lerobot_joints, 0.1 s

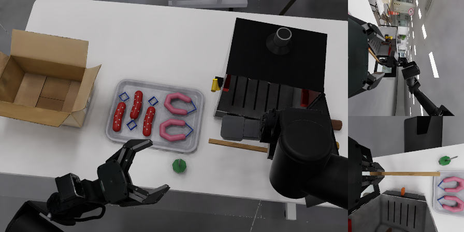R joints -59 -38 91 -108 19 74 69, 409 -182 124, 6 -15 -99, 100 0 7, 10. L joints 20 29 -21 -97 25 -35 -38, 307 74 238, 51 -84 20, -85 -52 0, 90. Camera 153 21 894, 37 6 -93, 17 -99 0
{"right_j1.pos": -59.0, "right_j2.pos": -38.1, "right_j3.pos": 90.9, "right_j4.pos": -107.9, "right_j5.pos": 18.8, "right_j6.pos": 73.6, "right_j7.pos": 68.6, "right_grip.pos": 9, "left_j1.pos": 20.3, "left_j2.pos": 29.1, "left_j3.pos": -20.8, "left_j4.pos": -96.9, "left_j5.pos": 25.2, "left_j6.pos": -35.5, "left_j7.pos": -38.3, "left_grip.pos": 84}

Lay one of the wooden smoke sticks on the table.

{"right_j1.pos": -56.1, "right_j2.pos": -34.5, "right_j3.pos": 89.9, "right_j4.pos": -98.8, "right_j5.pos": 16.6, "right_j6.pos": 71.0, "right_j7.pos": 67.4, "right_grip.pos": 0, "left_j1.pos": 20.3, "left_j2.pos": 29.1, "left_j3.pos": -20.8, "left_j4.pos": -96.9, "left_j5.pos": 25.2, "left_j6.pos": -35.5, "left_j7.pos": -38.3, "left_grip.pos": 83}
